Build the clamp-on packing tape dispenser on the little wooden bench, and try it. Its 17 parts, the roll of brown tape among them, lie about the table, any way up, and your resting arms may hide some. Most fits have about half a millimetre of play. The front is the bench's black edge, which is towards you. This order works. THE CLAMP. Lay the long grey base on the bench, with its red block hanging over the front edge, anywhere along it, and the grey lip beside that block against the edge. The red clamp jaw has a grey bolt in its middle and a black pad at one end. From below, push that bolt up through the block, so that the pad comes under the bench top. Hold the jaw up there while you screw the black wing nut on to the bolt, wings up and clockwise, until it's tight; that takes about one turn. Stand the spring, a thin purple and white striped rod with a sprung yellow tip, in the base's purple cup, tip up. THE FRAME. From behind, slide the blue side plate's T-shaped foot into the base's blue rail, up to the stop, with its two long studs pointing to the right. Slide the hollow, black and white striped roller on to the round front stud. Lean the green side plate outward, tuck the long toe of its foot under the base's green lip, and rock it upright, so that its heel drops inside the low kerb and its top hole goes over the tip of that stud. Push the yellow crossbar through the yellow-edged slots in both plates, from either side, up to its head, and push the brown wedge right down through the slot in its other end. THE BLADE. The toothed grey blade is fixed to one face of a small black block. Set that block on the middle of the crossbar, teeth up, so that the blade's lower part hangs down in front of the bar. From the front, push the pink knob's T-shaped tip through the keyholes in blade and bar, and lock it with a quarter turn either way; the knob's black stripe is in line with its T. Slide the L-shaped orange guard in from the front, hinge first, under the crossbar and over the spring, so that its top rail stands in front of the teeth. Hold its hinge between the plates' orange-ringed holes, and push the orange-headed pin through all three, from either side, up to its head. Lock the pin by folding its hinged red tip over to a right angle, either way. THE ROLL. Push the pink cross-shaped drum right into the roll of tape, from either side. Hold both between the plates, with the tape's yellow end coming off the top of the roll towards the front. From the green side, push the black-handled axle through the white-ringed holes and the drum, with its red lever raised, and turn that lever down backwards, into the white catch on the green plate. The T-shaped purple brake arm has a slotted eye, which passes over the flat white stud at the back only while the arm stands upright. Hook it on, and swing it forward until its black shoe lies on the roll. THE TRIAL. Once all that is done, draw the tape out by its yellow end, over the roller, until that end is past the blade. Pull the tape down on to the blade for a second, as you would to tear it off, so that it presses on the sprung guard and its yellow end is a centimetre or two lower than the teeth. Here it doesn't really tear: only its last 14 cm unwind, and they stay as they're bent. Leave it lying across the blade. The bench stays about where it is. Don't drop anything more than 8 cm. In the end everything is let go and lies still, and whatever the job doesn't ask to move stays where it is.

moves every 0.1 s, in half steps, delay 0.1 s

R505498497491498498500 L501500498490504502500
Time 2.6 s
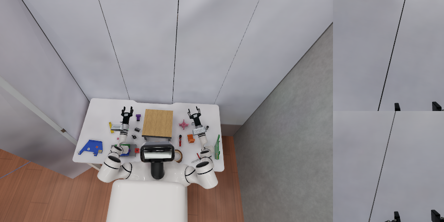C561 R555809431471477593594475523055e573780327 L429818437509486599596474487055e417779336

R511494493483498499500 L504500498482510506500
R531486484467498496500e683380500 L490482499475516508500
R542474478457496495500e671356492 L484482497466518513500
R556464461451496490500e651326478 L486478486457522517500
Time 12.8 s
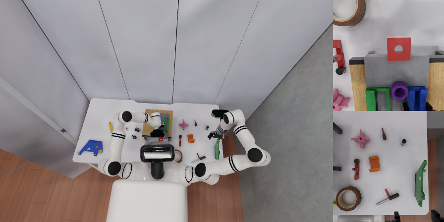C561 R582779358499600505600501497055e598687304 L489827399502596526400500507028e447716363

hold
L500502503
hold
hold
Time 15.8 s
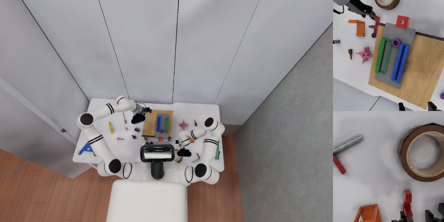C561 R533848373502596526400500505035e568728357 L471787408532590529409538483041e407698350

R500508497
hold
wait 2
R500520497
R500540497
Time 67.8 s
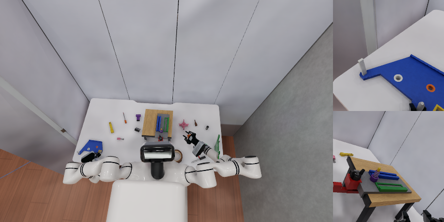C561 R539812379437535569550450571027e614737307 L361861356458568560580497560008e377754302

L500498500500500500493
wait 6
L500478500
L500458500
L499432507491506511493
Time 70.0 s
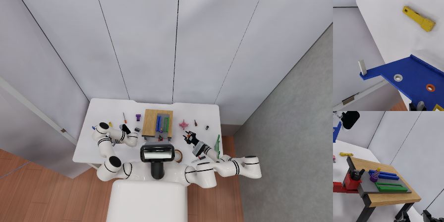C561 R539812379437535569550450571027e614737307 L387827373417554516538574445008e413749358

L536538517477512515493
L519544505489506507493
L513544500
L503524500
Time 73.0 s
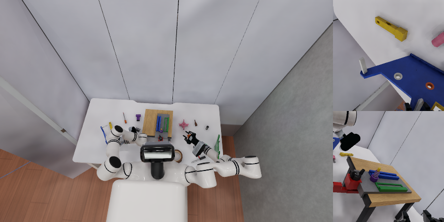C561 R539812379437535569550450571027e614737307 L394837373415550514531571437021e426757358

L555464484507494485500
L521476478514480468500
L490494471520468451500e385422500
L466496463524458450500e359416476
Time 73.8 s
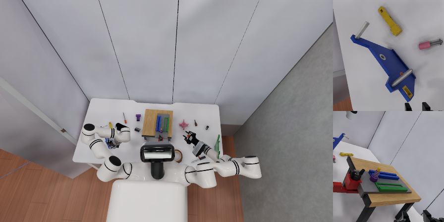C561 R539812379437535569550450571027e614737307 L400834361458591506590543490021e391734344

L472488474534440456500
L471488481533444460500
L471488481531450466500
L475506492522464477500
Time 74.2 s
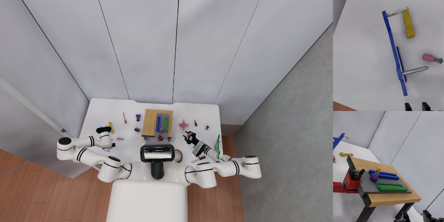C561 R539812379437535569550450571027e614737307 L397831359485597521593507537021e375722321

L478526495513478485500e492492457
L488534505508488491500
L491534505
L500522506
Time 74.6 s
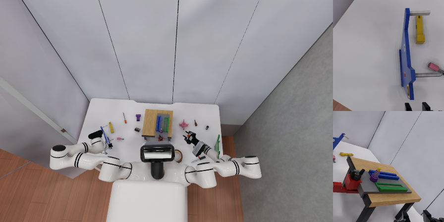C561 R539812379437535569550450571027e614737307 L394837360488596524590500544021e373720314

L504508501
hold
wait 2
L495518509499500502506
L492534516499500502506
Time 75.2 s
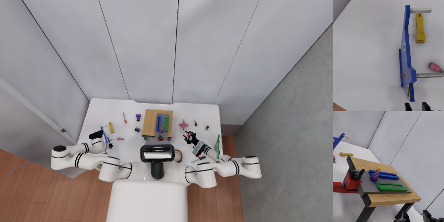C561 R539812379437535569550450571027e614737307 L394839360488596523590500544023e373724315

L492546525
L492552528
L498546522
L504536514
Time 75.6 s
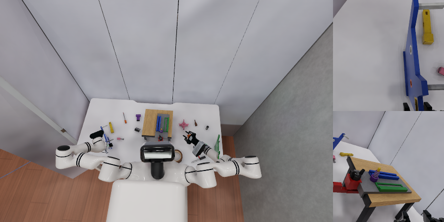C561 R539812379437535569550450571027e614737307 L391848364487596523590501544027e374732317

L504524508
L503516505
L502508504
L503504503
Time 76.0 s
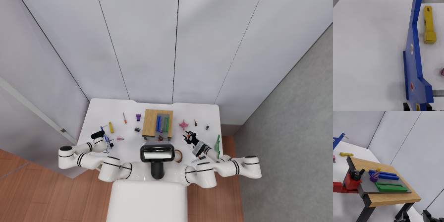C561 R539812379437535569550450571027e614737307 L391852365488597523590501544027e374735318

hold
hold
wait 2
L499500502500500500473
L499500502500500500473
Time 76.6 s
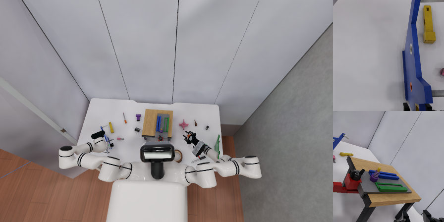C561 R539812379437535569550450571027e614737307 L392852365488596523590501544011e374736318

L500500500500500500485
L500500500500500500493
L500500500500500500493
L500500500500500500493
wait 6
L500476500
L500454500
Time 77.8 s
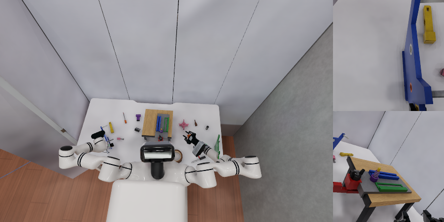C561 R539812379437535569550450571027e614737307 L392850365489597523590500544008e374732319

L510426513499506502493
L520412520497510503493
L554410548496520505493
L578420566492530504493
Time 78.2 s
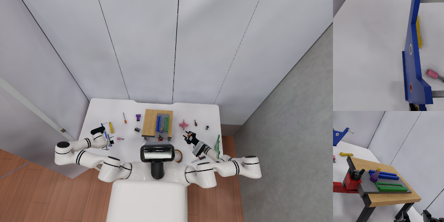C561 R539812379437535569550450571027e614737307 L397836368488597520593504538008e376724324

L607428581494532500493
L609438581496528502493
L617446575494528500493
L620450575493526499493
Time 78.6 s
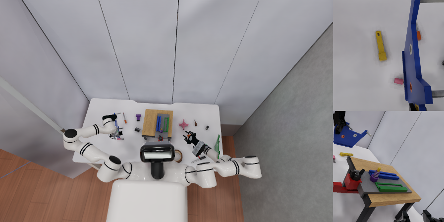C561 R539812379437535569550450571027e614737307 L418823383491598517598506517008e386721340

L621454573496522499493
L626456571497520497493e595494577
L627460567500520497493e600490568
L628458568503518497493
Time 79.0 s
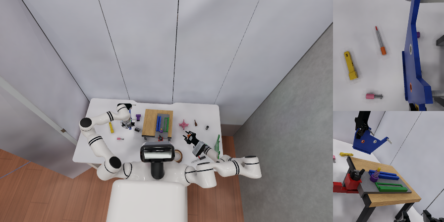C561 R539812379437535569550450571027e614737307 L444813400494599516600506501008e406721357

L629462564503516497493
L629466561504512495493
L633470556505510494493
L631474555507508495493
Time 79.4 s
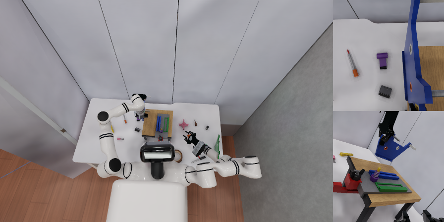C561 R539812379437535569550450571027e614737307 L465807412497598519600504495008e426722364

L624484549509506495493
L616494542509504495493
L585518529508504496493
L562540516507502498493
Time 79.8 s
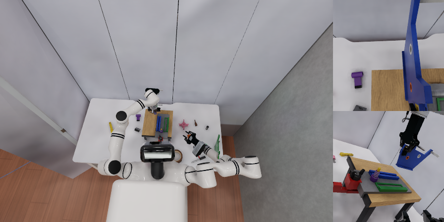C561 R539812379437535569550450571027e614737307 L488807422502597525600500493008e447725364

L529548506
L510542501
L501524498
L497508500
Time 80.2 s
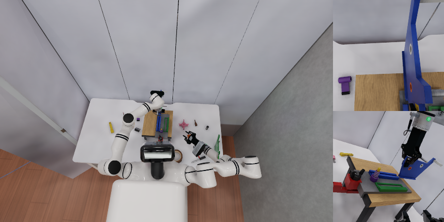C561 R539812379437535569550450571027e614737307 L490814422501597526600501492008e452728364

hold
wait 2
L501504496
L502506491
L498508490
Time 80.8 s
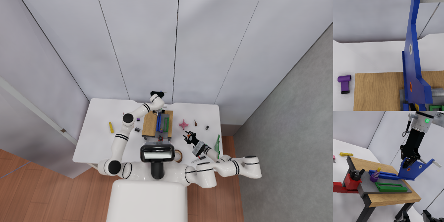C561 R539812379437535569550450571027e614737307 L491815421502597526600500492008e451729364

L497504495
L497502495
L498500496
L498500496501502498493
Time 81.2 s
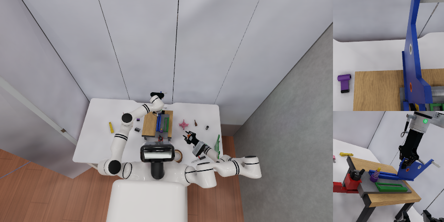C561 R539812379437535569550450571027e614737307 L491815420502596527600501492008e449729364

L497500495
L496498492
L497498487
L497498485
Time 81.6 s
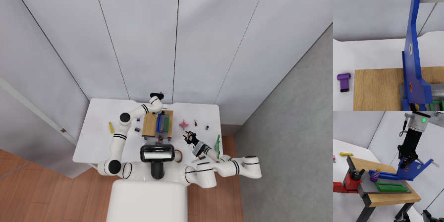C561 R539812379437535569550450571027e614737307 L490815418502596527600500491008e446728365

L496500489
L498500490
L496500489
L496498486
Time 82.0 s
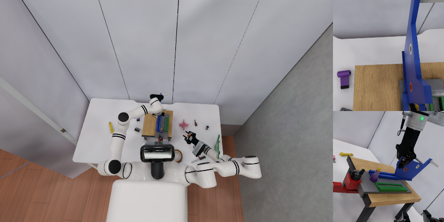C561 R539812379437535569550450571027e614737307 L490815416502596527600500491008e444728365

L496498486
L496498489
L496500489
L496500486
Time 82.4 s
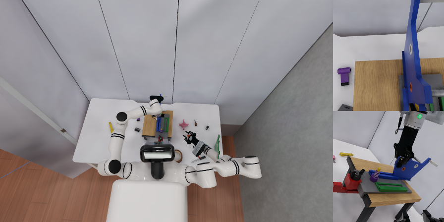C561 R539812379437535569550450571027e614737307 L490815413502596527600500491008e442727365

L496498486
L496498486
L496500489
L496500489
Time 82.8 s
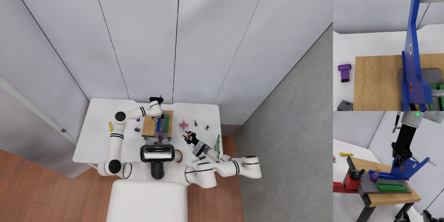C561 R539812379437535569550450571027e614737307 L490815411502596527600500491008e440726365

L496500486
L494500485
L496500486
L495500488
